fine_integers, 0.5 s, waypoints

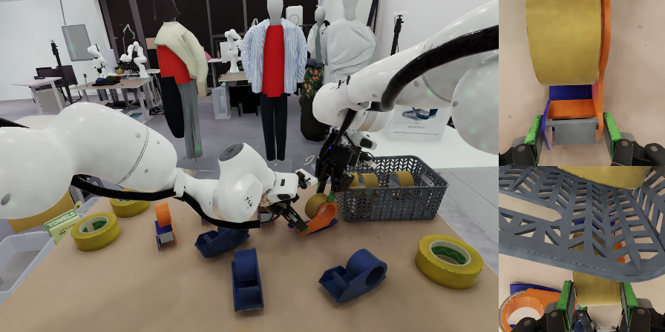R 610 -242 105, -12 25 -96, -91 -42 0, 45. L 567 -155 32, 23 -50 -83, -91 -41 0, 54. Camera -93 -56 569, 89 5 -45, 2 -100 -7
60991,-24153,10518,-25002,16078,3579,4464,56655,-15542,3238,23052,-14876,6982,5419

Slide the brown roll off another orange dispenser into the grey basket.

66124,-23006,15356,-25104,15950,3551,452,56583,-15528,3294,23063,-14837,6880,7577
